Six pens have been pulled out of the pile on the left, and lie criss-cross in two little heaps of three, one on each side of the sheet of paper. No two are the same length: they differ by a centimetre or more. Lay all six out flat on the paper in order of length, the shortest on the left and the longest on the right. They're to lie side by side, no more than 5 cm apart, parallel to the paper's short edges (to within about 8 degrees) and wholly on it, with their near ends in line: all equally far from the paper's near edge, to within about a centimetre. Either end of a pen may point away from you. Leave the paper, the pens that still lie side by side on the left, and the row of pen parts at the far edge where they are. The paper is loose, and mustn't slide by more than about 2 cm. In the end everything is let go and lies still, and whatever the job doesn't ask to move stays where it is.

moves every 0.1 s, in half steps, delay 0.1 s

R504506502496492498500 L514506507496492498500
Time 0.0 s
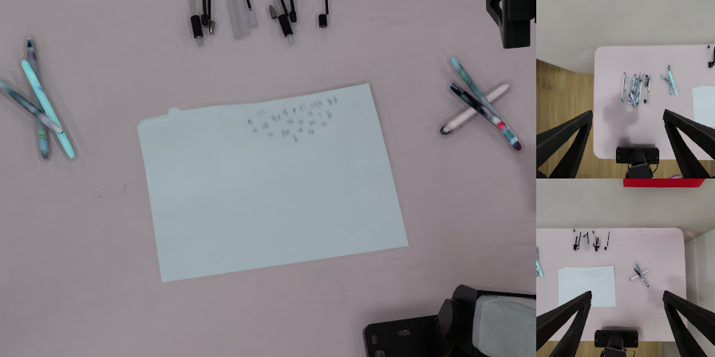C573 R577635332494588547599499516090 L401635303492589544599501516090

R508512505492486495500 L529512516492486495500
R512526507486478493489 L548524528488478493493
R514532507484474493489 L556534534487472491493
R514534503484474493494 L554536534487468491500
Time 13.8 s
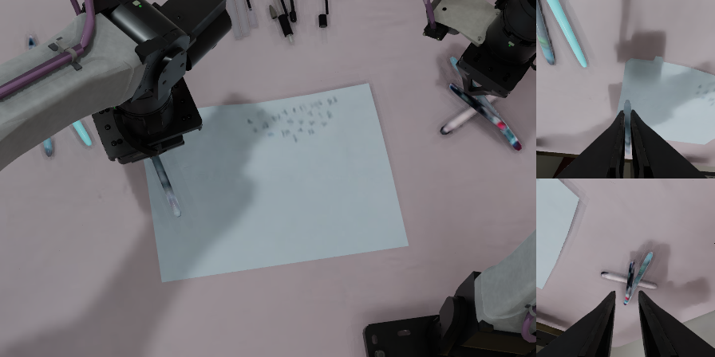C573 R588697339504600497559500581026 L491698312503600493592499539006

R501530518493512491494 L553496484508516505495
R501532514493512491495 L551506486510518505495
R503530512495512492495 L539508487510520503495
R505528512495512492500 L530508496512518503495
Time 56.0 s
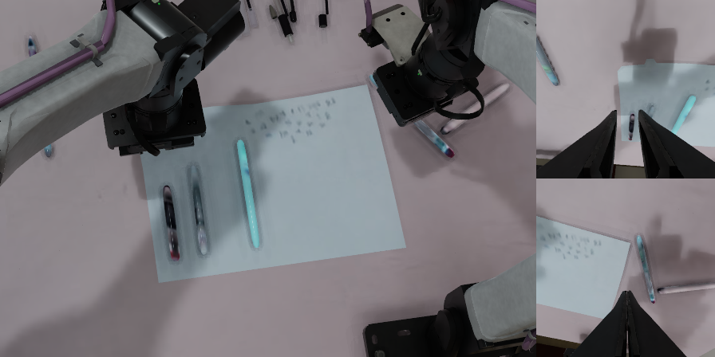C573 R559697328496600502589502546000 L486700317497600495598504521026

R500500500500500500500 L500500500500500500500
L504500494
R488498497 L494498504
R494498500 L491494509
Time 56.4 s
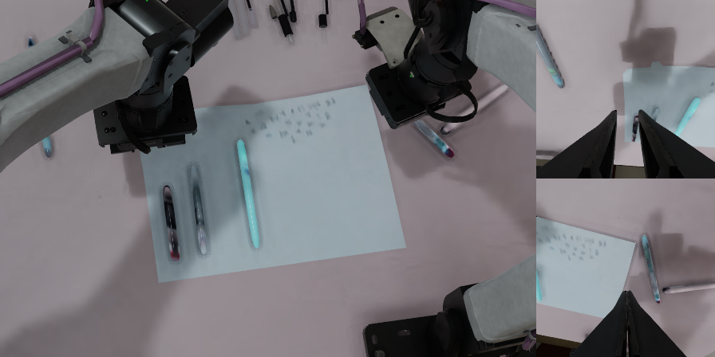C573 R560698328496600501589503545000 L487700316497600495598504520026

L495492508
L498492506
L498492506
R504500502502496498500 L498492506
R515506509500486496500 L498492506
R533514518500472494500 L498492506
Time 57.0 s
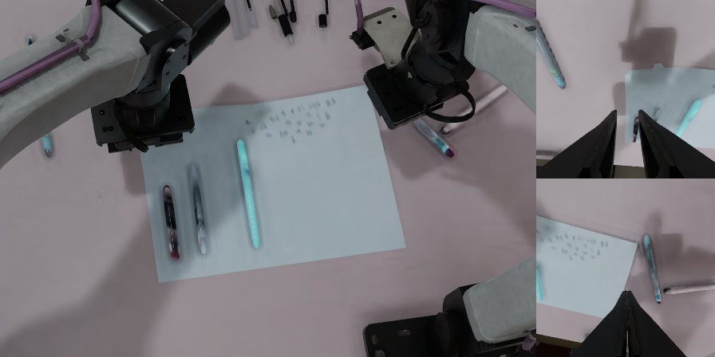C573 R560698328496600501589503546000 L487700316497600495598504521026

R550522524499460492500 L498492506
R564522531501454490500 L498492506
R560516534503452490500 L500492504
R544508531505458492500 L502492504
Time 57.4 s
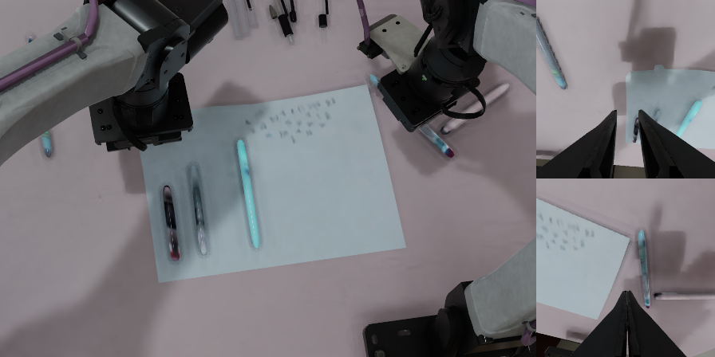C573 R567702329498600497581503558000 L486700316497600495598504522026

R526500526504470494500 L502494502
R515494519504482496500 L502494502
R509492515504488496500 L502494502
R509492513504494496500 L502494502
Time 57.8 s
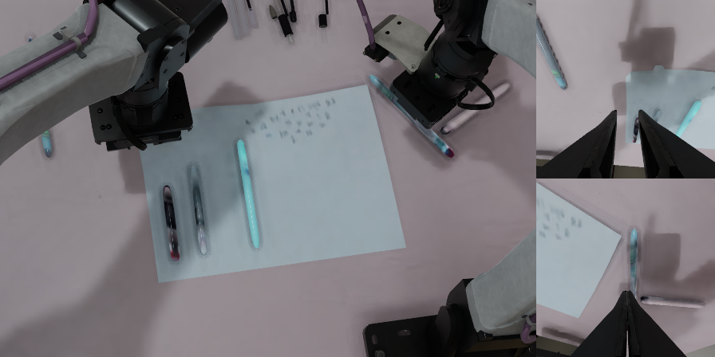C573 R570704331500600497573502569000 L486700316497600495598504522026

R509492511504496496500 L502494502
R509492511 L502494502
R509492511 L502494502
R509492511 L502494502
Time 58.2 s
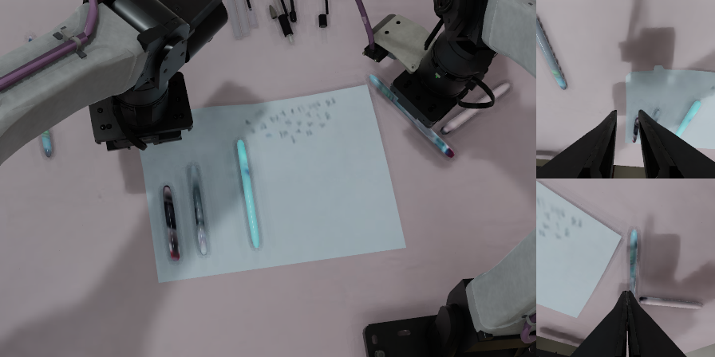C573 R570704331500600498572502570000 L486700317497600495598504522026

R509492509 L500496500
R507492509
R505494508
R504494506
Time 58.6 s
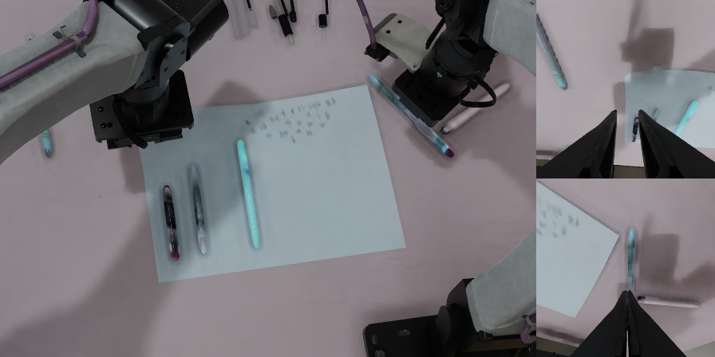C573 R571704332501600498571501570000 L487700317497600495598504522026

R504494506
R502494506
R502494506
R502494506
R502494506
R502494506
R502496504
R502496502
hold
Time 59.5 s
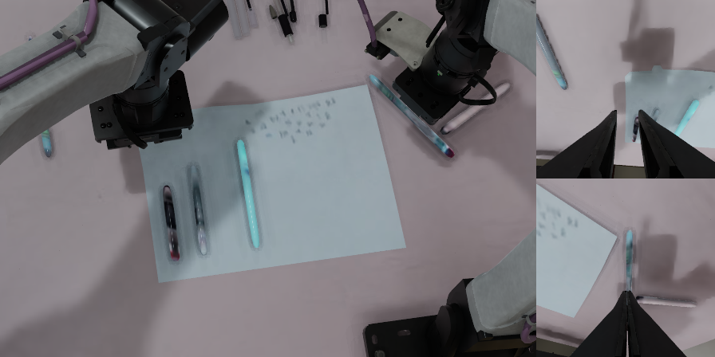C573 R571703333501600499571500570000 L487700317497600495598504521026

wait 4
L483500513
L439504544502502498500
L380510580504502496500
L330516600508502495500
L323512593510506495500
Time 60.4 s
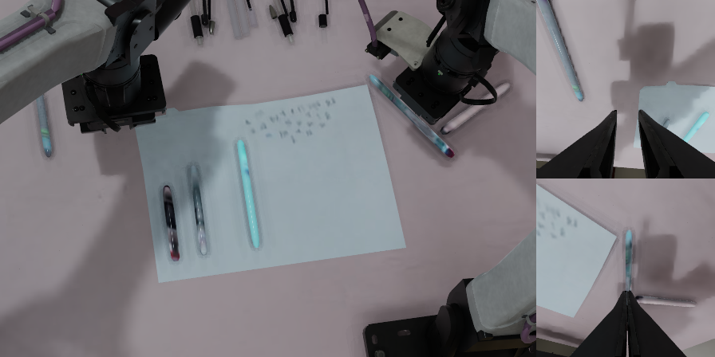C573 R571703333501600499571500570000 L475701323497600494597504523026

L373502569515512493500
L445492542515516493500
L498488522512516495500
L517488515510512495500
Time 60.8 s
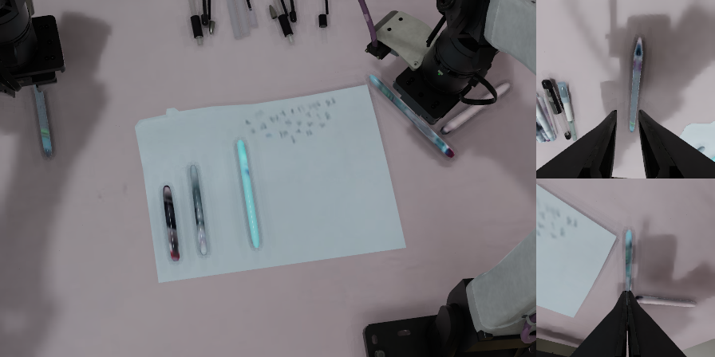C573 R571703333501600499571500570000 L452704333498600496597503523026

L515490511508508495500
L511490511508504497500
L509490511508502497500
L509490511506502496500
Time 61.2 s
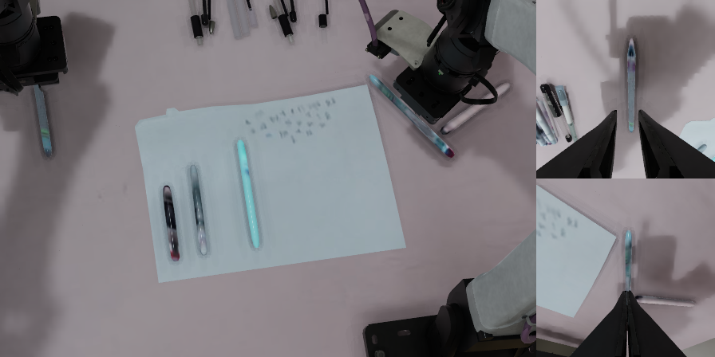C573 R571703333501600499571500570000 L453704333498600496598503521027

L509490511506502496500
L509490511506502496500
L509490511506502496500
L509490511506500496500
L509490511506500496500
L509490511506500496500
L509490511506500496500
R500504500500500500514 L509490511506500496500
R502508500500500500508 L509490509506500496500
R502518498500502500516 L508490507506500496500
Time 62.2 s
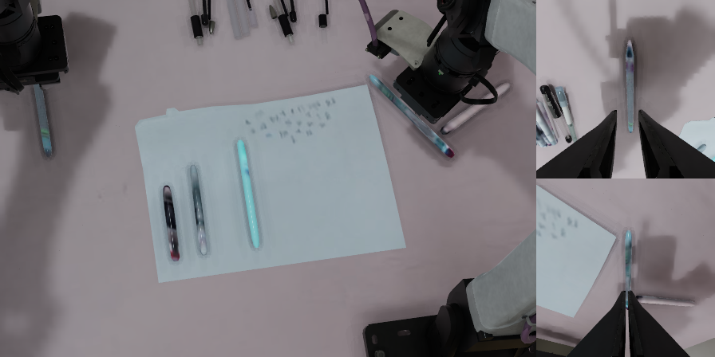C573 R571703333501600499571500570006 L453703333498600497598502520027

R502528498500502500509 L506494504
R502538496498502500513
R502544494498502500506 L500504498
R503542492 L500504496
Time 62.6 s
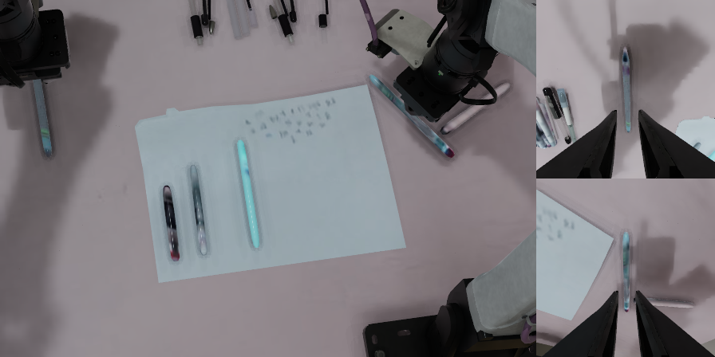C573 R571704333501600501571498570023 L454702335499600500598501520027

R501544492 L500504496
R501544490494502500500 L500504496
R501544490494502500500 L500506496
R501540488494502500500 L500504496
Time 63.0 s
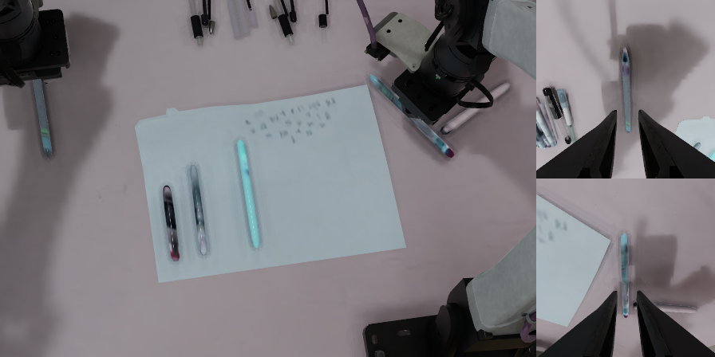C573 R571707334501600502572498570024 L454702335499600500598500520027

R501536488494502500500 L500504496
R501536490494502500500 L500506496
R501536488492502499500 L500504496
R501538486492502499500 L500504496
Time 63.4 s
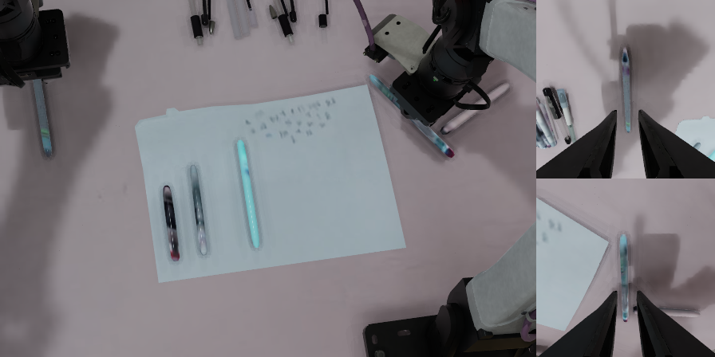C573 R571708334501600502572498570024 L454702335499600500598500520027

R501534484492502499500 L500506496
R501532486494502500500 L500504496
R501530486494502500500 L500504496
R501528484492502499500 L500504496
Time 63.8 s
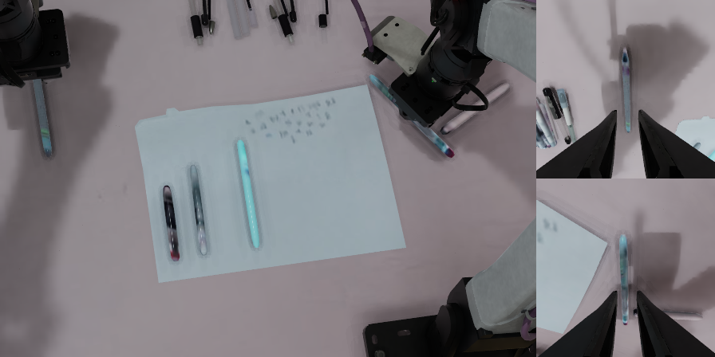C573 R571709334501600502572498570024 L454702335499600500598500520027

R501528484492502499500 L500506496
R501526484492502499500 L500504496
R501526484492502499500 L500504496
R501528484492502499500 L500504496
R501528484492502499500 L500504496
R501528484492502499500 L500504496
R501528484492502499500 L500504496
R501528484492502499500 L498504496
R501522486494502500500 L498504496
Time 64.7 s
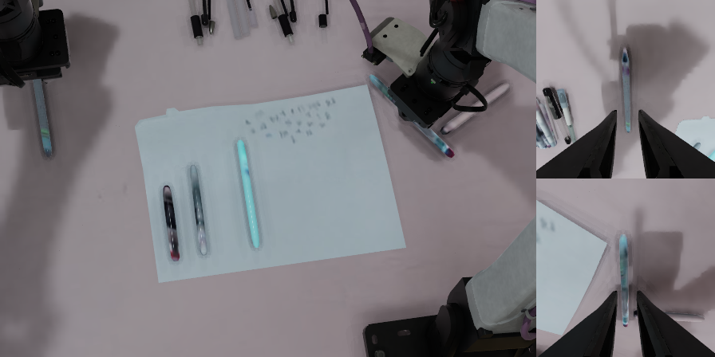C573 R571710334501600501572498570024 L454702335499600500598500520027

R501512492 L498504496
hold
hold
hold
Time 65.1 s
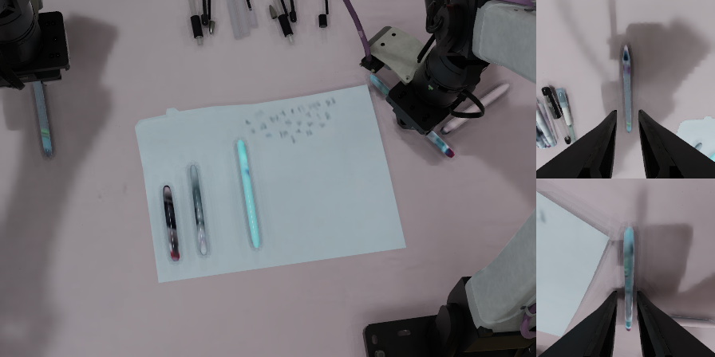C573 R571712332501600499572500570024 L454702334499600500598501520027

hold
R500502500500502500476
R500502500500502500476
R500502500500502500491
R500502500500502500494
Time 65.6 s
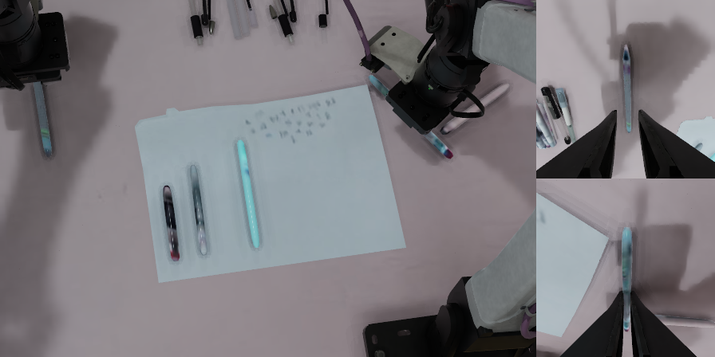C573 R571712332501600499572499570008 L454702334499600500598501520027

R500502500500502500494
R500502498500502500494
R500482498
R500460498
R500432498
R500404502
R486400499504508500494
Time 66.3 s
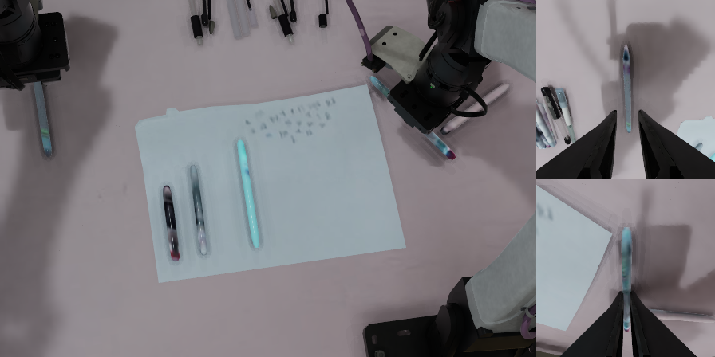C573 R571707332502600498572500570008 L454702334499600500598501520027

R473410486502516500494
R449440462498522500494
R427462451496526500494
R423472452498526502494
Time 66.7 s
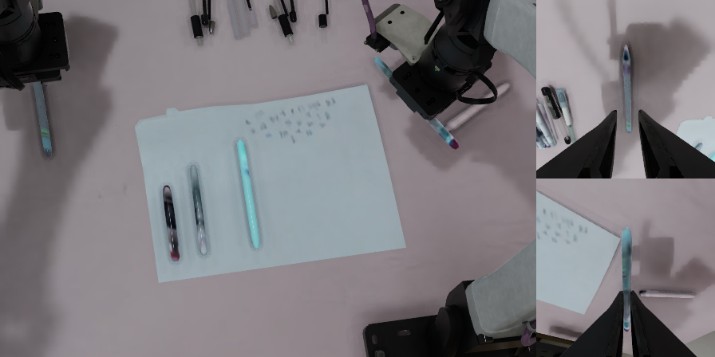C573 R567698331502600500576499565008 L454702334499600500598501520027

R426480449498530502494 L500502500
R428484449500532500494
R421484450500532502494 L500504502
R444484466502526502494
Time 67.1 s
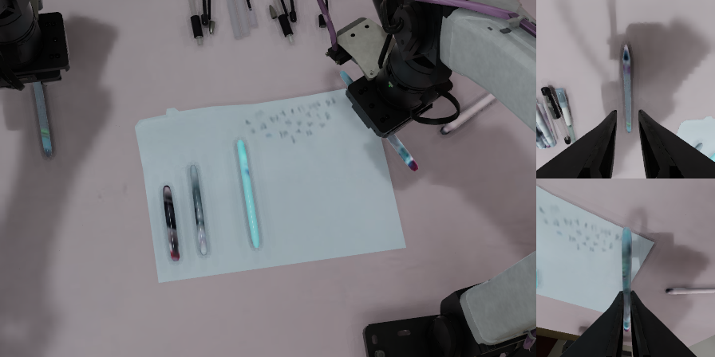C573 R555697324502600498582499557008 L454702334499600500598501520027

R446484468502528502494 L500506502
R438486463502530502494 L500510500
R423486454502530502494 L500514500
R442486464502522502494 L500512500
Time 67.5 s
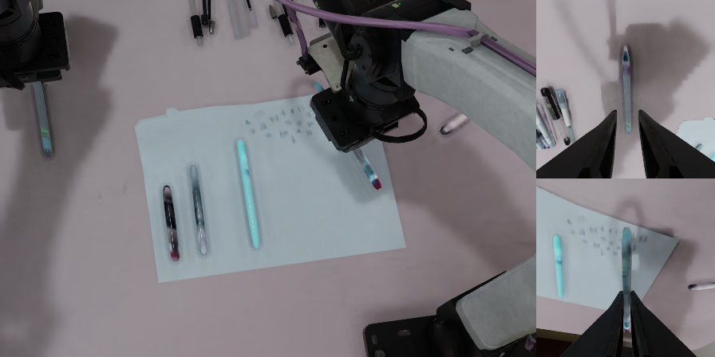C573 R545697319503600498588499548008 L454703334499600500598501520027

R446496466502528502494 L500514500498498500500
R442504466502532502494 L500516500
R438508463504528502494 L500520500
R444522470504528502494 L500524498
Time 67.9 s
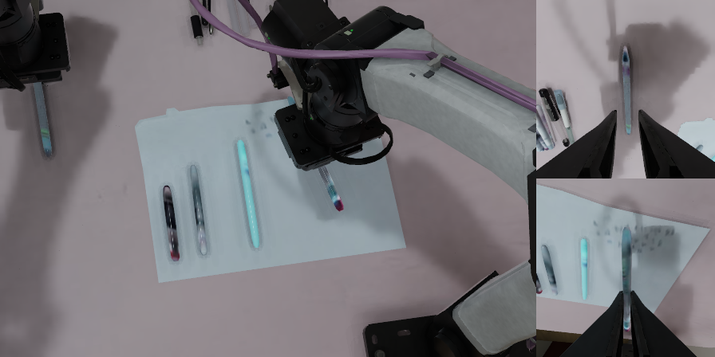C573 R534698312502600498592499538008 L454703334500600501598500520027

R459532481502530502494 L500526498
R467536488502530502494 L500526496
R473528492502524502494 L500526498
R476522496504518502494 L500528496
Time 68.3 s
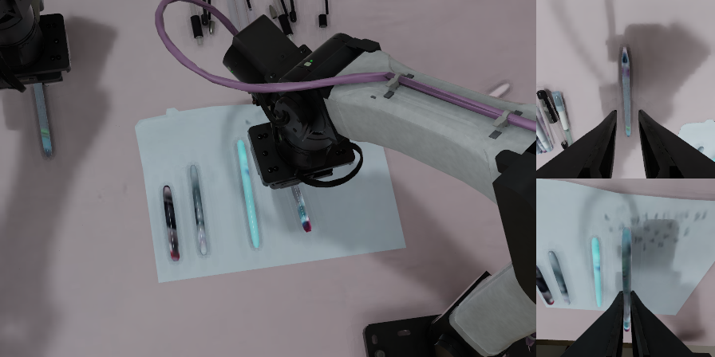C573 R530703309503600498596498527008 L454704335500600502598500520027

R482520501504516504494 L500528496496496502500
R488520499502512502494 L500530494494496502500
R490520499502510502494 L498530494494496502500
R488518499502508502494 L498530496494498502500
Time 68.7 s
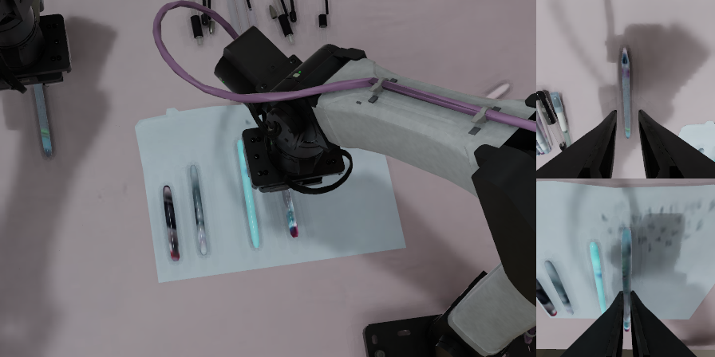C573 R528706309503600498598498520008 L454704335500600502598500520027

R490512499502506502494 L498530494494498502500
R490512499 L498530494494498502500
R490512499 L499532492494498502500
R492510497 L498530494494498502500
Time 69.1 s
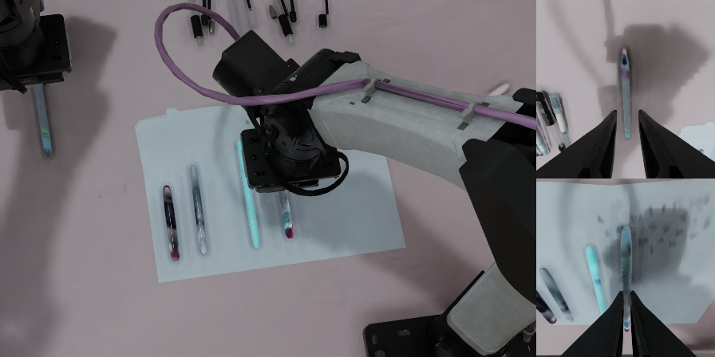C573 R528708309502600499599498516008 L454705335500600503598499521027

R492506495 L498530494494498502500
R492502497 L498528496494498502500
R492500497 L498528494492498501500
R494500496 L499528492492498501500
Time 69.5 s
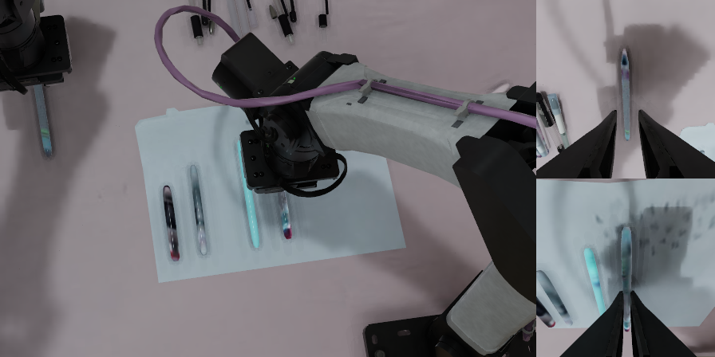C573 R528709309502600499599498516008 L454705335500600503598499521027

R494500496 L499528492492498501500
R494500496 L499526492492498501500
R494500496 L499528492492498501500
R494500496 L501528492492498503500
R494500496 L499528492492498503500
R496500498 L499528492492498503500
L496526494492498501500
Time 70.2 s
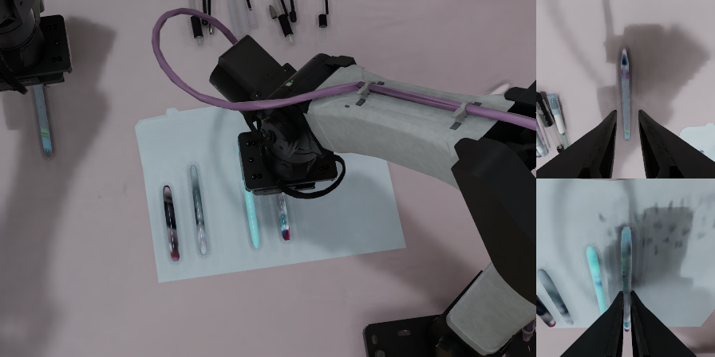C573 R527709308502600499599498516008 L454705335500600503598499521027

L498526494492498501500
L498528494492498501500
R494500498 L499532492492498503500
R488502495 L497536492492498503500
R486502493 L497540492492498503500
R488504497 L497544492492498501500
R492504501 L497550490492498501500
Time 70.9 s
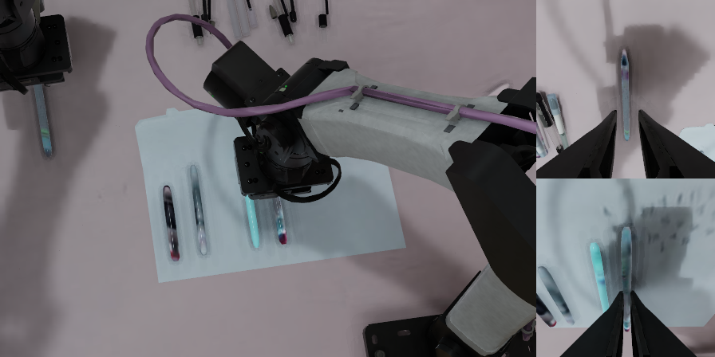C573 R526710307502600499599498517007 L454705335501600503598499521027

R494506504 L497550490492498503500
R496506504 L499546492492498503500
R496504502 L498540494492498503500
L497536492492498501500
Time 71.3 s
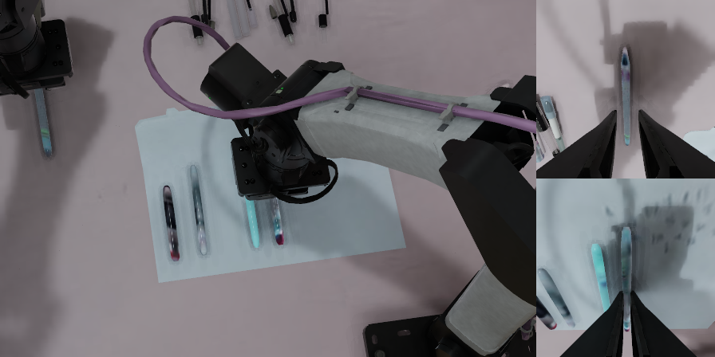C573 R525711307502600499599498516007 L454708335500600503598499521027

L497534492492498501500
L497534492492498501500
L499534492492498503500
L499534490492498503500
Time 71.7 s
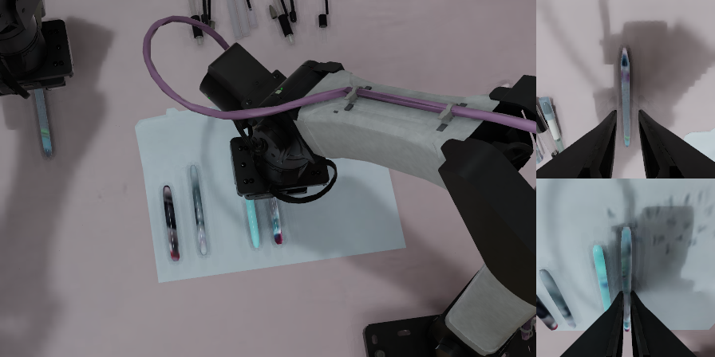C573 R525711308502600499599499516007 L454708335501600503598499522027

L499534490492498503500
L497534490492498503500
L497534490492498503500
L495534490492498503500
L497532490492498501500
L497532492492498501500
L497532492492498501500
L497532492492500503500
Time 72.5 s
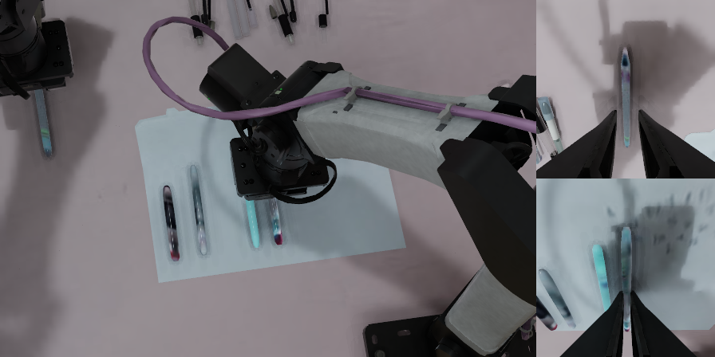C573 R525711307502600499599499516007 L454708335501600503598499522027

L499532492492500503500
L497532492492500503500
L497532492492500503500
L497532492492498503500
L497532492492500501500
L497530492492498501500
L497530492492500501500
L499532490492500503500
L499532490492500503500
L499532490492500503500
L497532492492498503500
L497532492492498503500
L497526492492498501500
L498520494494500502500
L498518496
